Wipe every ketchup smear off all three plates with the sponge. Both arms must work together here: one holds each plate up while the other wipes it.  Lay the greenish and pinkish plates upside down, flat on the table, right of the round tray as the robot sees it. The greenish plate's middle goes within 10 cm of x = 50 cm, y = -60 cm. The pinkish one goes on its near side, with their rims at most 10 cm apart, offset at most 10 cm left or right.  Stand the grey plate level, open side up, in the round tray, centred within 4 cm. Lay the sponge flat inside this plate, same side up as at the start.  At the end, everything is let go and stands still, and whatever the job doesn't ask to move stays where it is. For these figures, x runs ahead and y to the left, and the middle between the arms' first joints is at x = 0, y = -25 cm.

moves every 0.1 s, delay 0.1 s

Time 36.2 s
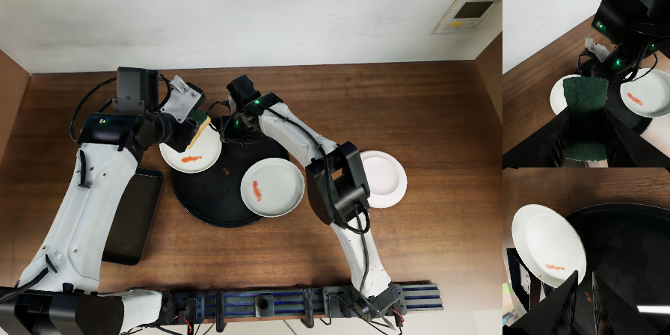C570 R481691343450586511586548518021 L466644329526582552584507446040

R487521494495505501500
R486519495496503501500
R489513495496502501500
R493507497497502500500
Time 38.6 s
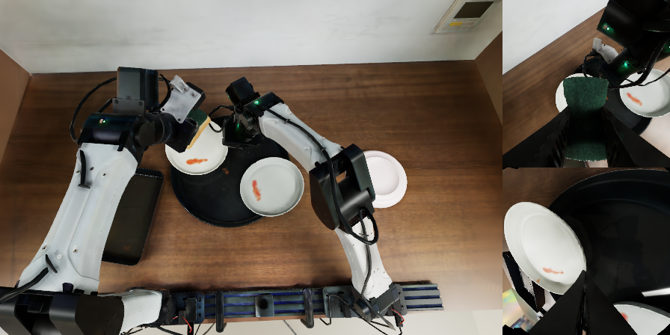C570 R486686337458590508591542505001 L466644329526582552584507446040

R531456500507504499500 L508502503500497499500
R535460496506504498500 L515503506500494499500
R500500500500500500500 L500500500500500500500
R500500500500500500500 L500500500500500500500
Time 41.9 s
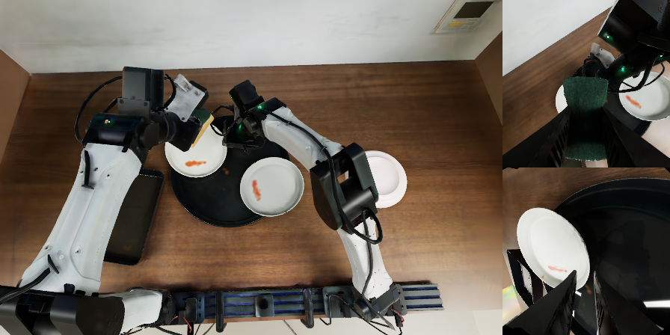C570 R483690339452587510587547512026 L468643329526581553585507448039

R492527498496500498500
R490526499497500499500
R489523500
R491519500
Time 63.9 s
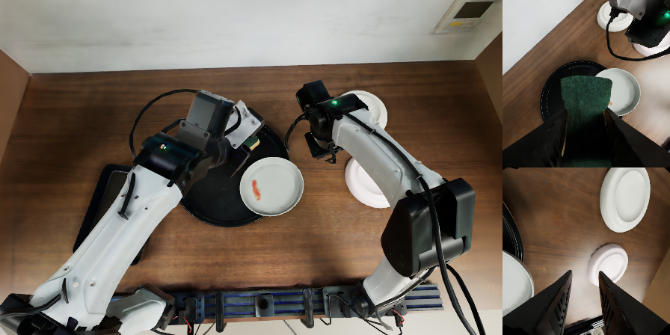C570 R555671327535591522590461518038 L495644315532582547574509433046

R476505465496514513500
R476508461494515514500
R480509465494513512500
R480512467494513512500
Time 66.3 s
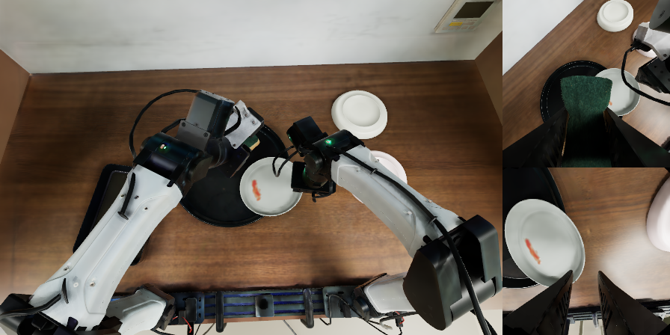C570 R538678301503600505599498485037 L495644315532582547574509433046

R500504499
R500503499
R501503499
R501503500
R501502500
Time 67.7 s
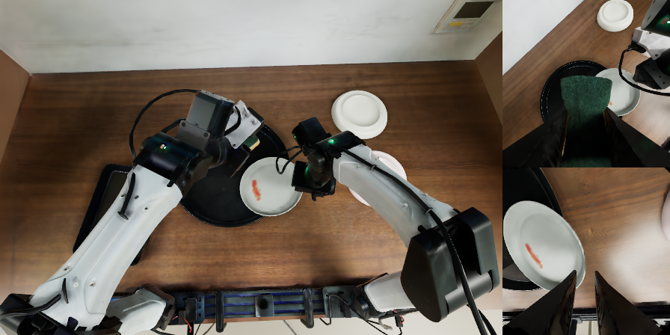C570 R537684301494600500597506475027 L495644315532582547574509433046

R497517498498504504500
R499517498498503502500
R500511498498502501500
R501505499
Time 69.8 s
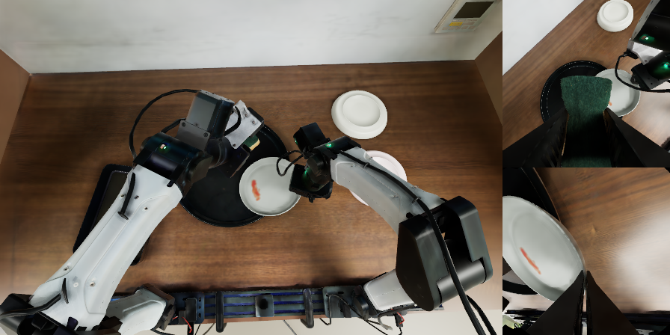C570 R536688300490599496595509471004 L495644315532582547574509433046

R484450522510495505497
R472448532516491511497
R464450534520488514497
R460454529519486515497
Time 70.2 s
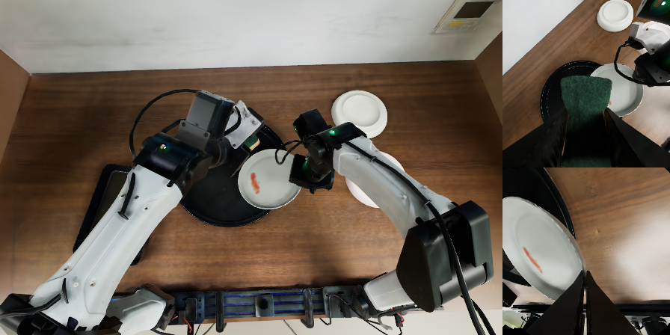C570 R533678306488599502596512475004 L495644315532582547574509433046

R457455528519484516497
R457454527518484517497
R458455525517485516497
R468463516513488513497
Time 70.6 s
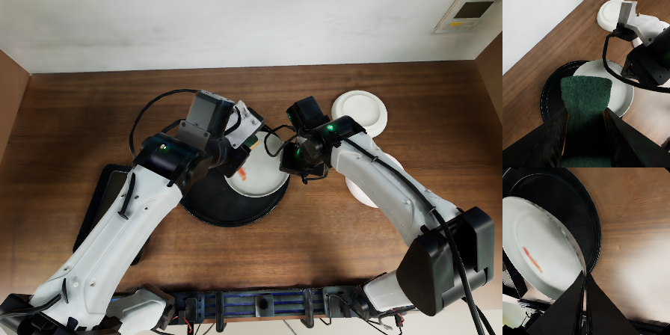C570 R524670314477596515596525489004 L495644315532582547574509433046

R477472509509491510497
R484478504505493507497
R486479504505494507497
R486479504505495507497
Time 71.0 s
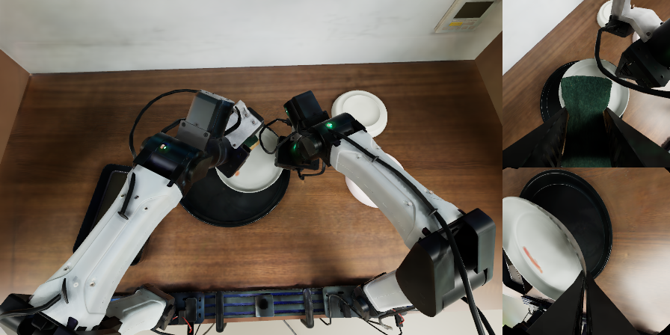C570 R521668316473595517596528493004 L495644315532582547574509433046

R487480504505495506497
R489482503505496505497
R492486502504497504497
R496490501503499503497
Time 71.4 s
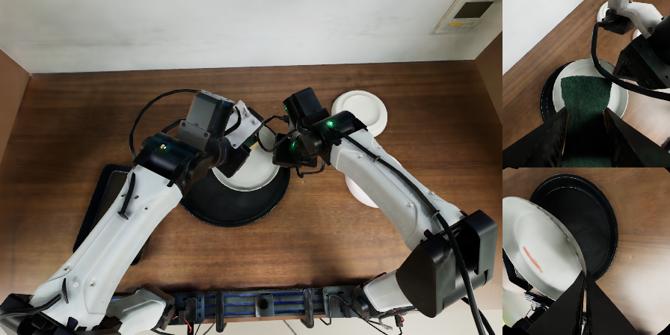C570 R518665316469593519595532498004 L495644315532582547574509433046

R498494501
R500497501
hold
hold
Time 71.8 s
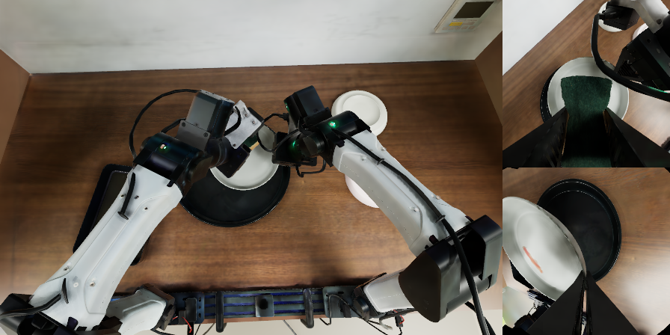C570 R518663316467592520594534499004 L495644315532582547574509433046

hold
L501512503
L502523505
L503537505
L501549501496499503500
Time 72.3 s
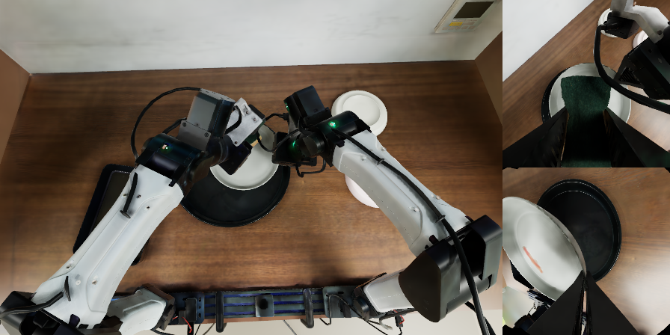C570 R518663316467592520594534499003 L496646318534579550574511433046

L499549500495499504500
L498544500496500504500
L495535502497500503500
L492530502497500502500
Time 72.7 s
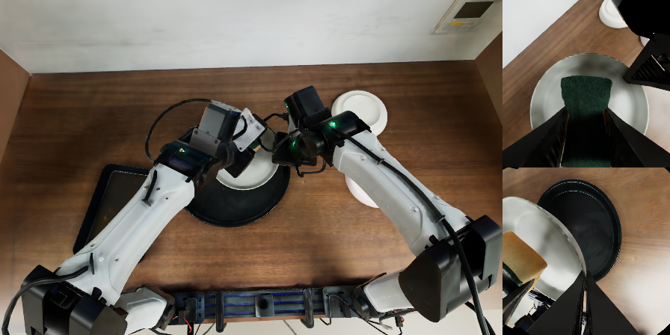C570 R518663316467592520594534499003 L497656320533581549574510433046

L489526504498500502500
L487524505498500502500
L482521505497499502500
L479517504497500502500
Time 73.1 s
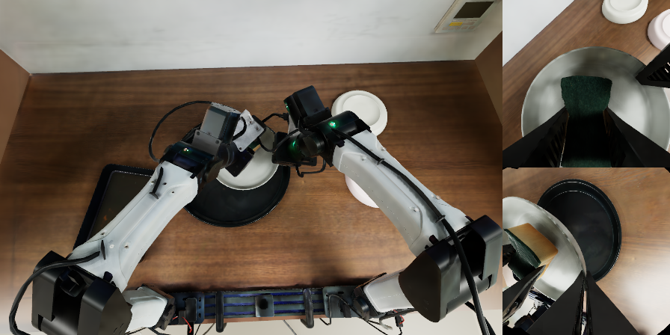C570 R518663316467592520594534499003 L496661323532581549574512433046

L485515493497500501500
L492515482497501500500
L498515473497501500500
L500514468497501500500
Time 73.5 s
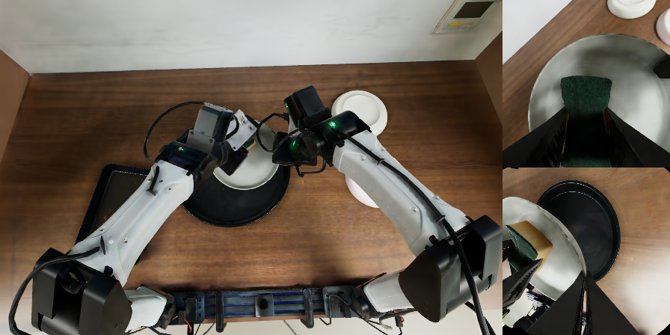C570 R518664317468592521594533499003 L492663322531581550574512434046

R499500499 L508513472497501500500
R499500499 L512511478497499500500
R499500499 L508509493497498500500
R498500499 L502506505497498500500
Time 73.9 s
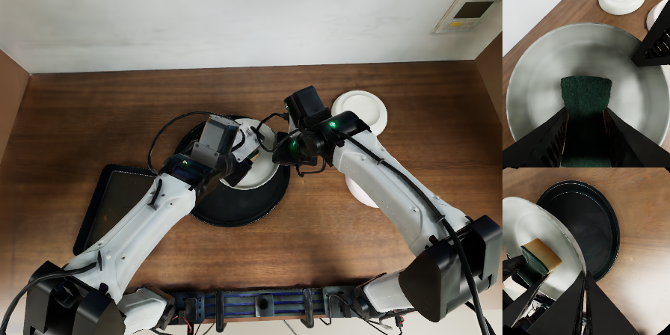C570 R518664317468592521594533499003 L497664317532581548572512432046

R498500499 L494504514498498500500
R498500498 L489502519
R498500498 L482503517
R498500498 L478503514
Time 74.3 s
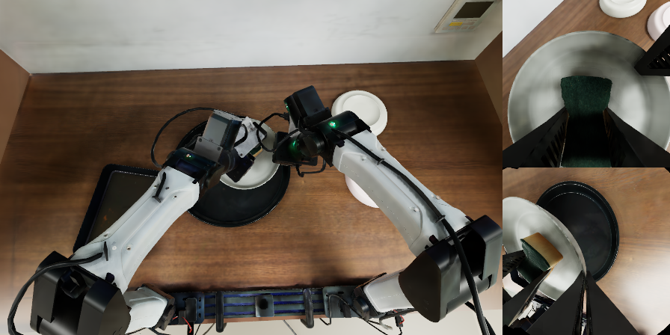C570 R518664317468593521595533498003 L496664321532581548573511433046

R498500498 L484506499
L491509487
L497511478
L499513471497500501500
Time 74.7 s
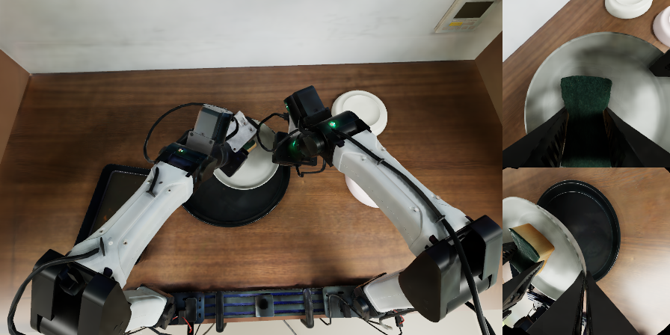C570 R518663317467592521594534498003 L493663322532581549574511433046

L506513474497499501500
L511512479497499501500
L507503489497498501500
L502493496497498501500
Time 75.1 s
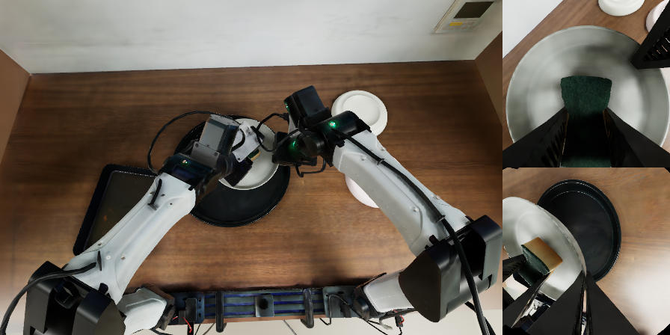C570 R518663317467592520594534498003 L497664317532581548572512432046

L498471498498497500500
L499451501
R503502501 L496443502502498498500
R503503501 L492444501504498497500
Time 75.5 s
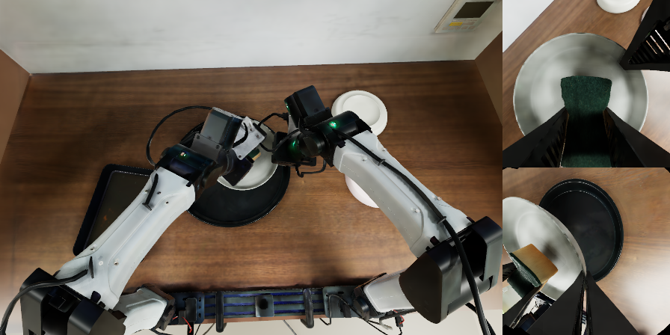C570 R517663316466592520594535499003 L496654315530585544572510432046

R503503501 L492462500504499497500
R503503501 L494475501504499497500
R503503501 L494485501503499498500
R503503501 L495489500502499498500
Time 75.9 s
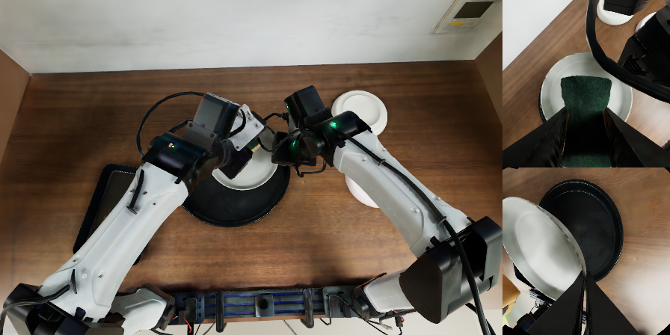C570 R517663316466592520594535499003 L495647315530584545573511432046

R502502501 L496489500503499498500
R501502500 L496489501503499498500
R501502500 L497489500503499498500
R501502500 L498492500
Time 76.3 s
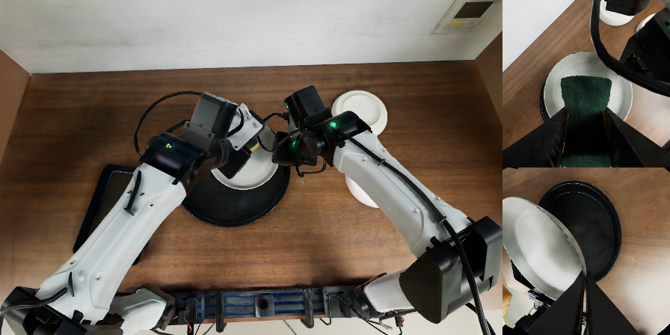C570 R518663317467592521594534499003 L494646315530584546573511433046

L500496500
hold
hold
hold
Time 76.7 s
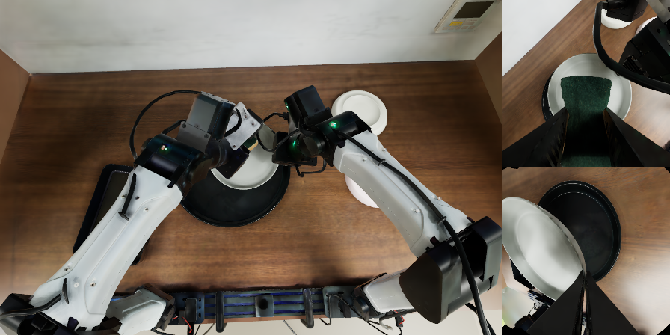C570 R518663317467592521594534499003 L494645315530583547574511433046

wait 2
R495516501496500500497 L498515503498500500490
R490530503494500501497 L495530505496500501490
R490531502493499501497 L493534502494500502490
R488537499491499501497 L492550498491501503490
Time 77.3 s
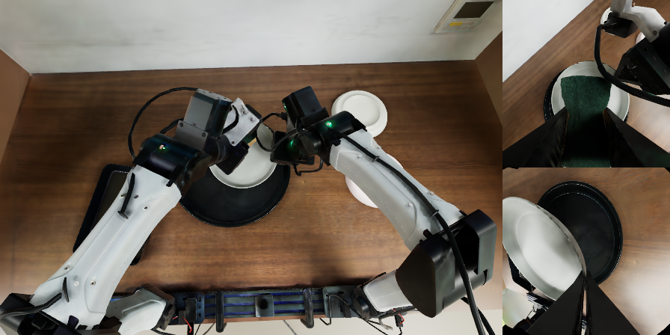C570 R517667318467592520594534498003 L493644318532580550575511434045

R484537500491499502497 L493557500490501503490
R481542501490500503497 L491566499488501504490
R486533497491500503497 L492555496488501504490
R487531497492500503497 L492554495489502504490
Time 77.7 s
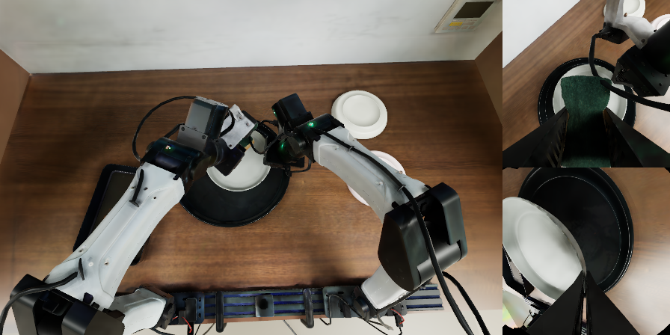C570 R513679319467594513594533496003 L491655320532582547575509434045

R485531499492500503497 L493555498490502503490
R483538500491500503497 L491564497489502504490
R486534499491500503497 L489570495487501504490
R488522500495500504497 L489568494487502504490
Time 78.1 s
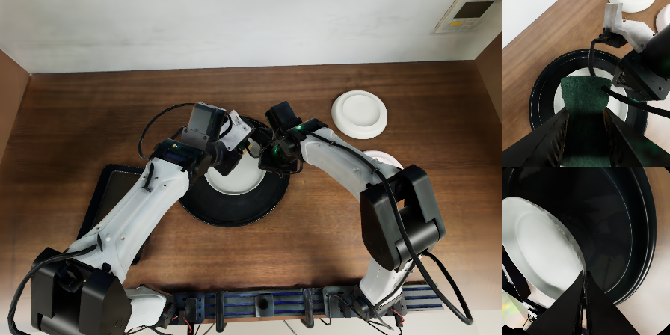C570 R510692319467594504594533493003 L489668323531584544575507434045

R489513502497500504497 L489566494487502503490
R491515501498500503497 L490565492488502503490
R493521499497500502497 L491564490488502503490
R495516497497499502497 L493556487490502503490
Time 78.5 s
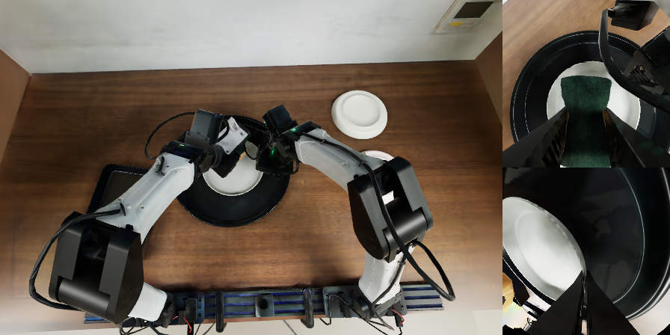C570 R509695321465594505593535492003 L487681326530587539575504434045

R497512494496499501497 L495549486491501503490
R497507495497499501497 L496543484492501502490
R497506496 L496542484492501502490
R497506496497499502497 L495537482492501502490
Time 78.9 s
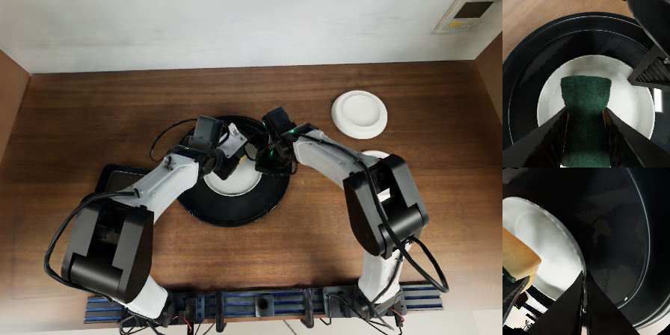C570 R508697321465594504593535492003 L487690327530587538575503433045

R496506496497499502497 L495531482492501503490
R497505496 L495525483492501502490
R499504498 L495523485493501502490
R500503499500500499520 L496523485493501502490
